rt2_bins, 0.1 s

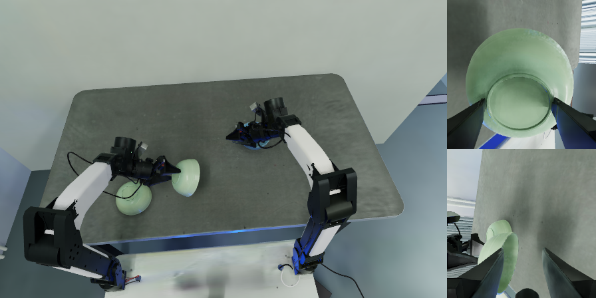R 380 -103 214, 21 81 -55, 16 -58 -80, 34. L 293 104 155, 8 -81 -58, -5 -58 81, 62. Camera -132 -39 948, 54 -4 -84, -8 -100 -1

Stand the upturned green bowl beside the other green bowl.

0 133 124 122 115 124 128 157 125 132 124 142 127 124 121
